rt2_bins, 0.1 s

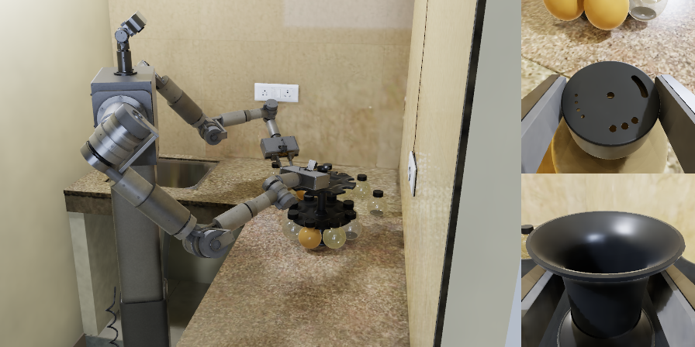R 652 60 250, 73 66 -16, 67 -74 0, 38. L 588 417 150, 13 -85 -51, -99 -14 0, 41. Camera 178 -1766 933, 13 93 -34, 99 -14 0

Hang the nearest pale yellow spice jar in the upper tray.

0 128 128 128 128 128 128 147 141 106 136 125 127 124 136
